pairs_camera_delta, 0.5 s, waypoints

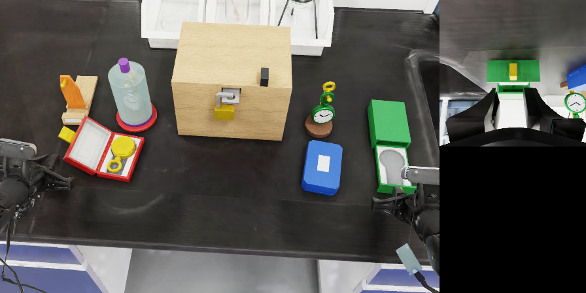R 370 93 850, 9 -30 95, -99 -10 7, 25. L -360 28 925, 19 -41 89, -98 -17 12, 0. Camera 816, 0 -57 -82

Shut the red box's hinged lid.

R: position x=+0 y=-1 z=+0 rotation rx=-0.4 ry=-0.1 rz=+0.0 grip=+1 | L: position x=+0 y=-28 z=-12 rotation rx=+5.1 ry=+0.7 rz=-0.4
